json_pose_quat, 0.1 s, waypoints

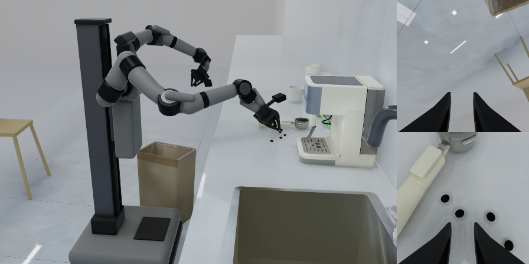R 648 -120 30, 58 34 -74, 50 -87 -1, 24. L 225 588 33, -48 26 -84, -69 -71 17, 23. Camera 484 -1691 573, -9 93 -34, 99 10 0
{"right": {"position": [0.648, -0.120, 0.030], "rotation": [0.097, -0.901, -0.240, -0.349], "gripper": 0.024}, "left": {"position": [0.225, 0.588, 0.033], "rotation": [0.028, -0.879, 0.382, 0.282], "gripper": 0.023}}

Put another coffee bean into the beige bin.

{"right": {"position": [0.653, -0.116, 0.028], "rotation": [0.099, -0.895, -0.249, -0.358], "gripper": 0.025}, "left": {"position": [0.225, 0.589, 0.034], "rotation": [0.022, -0.877, 0.387, 0.284], "gripper": 0.025}}
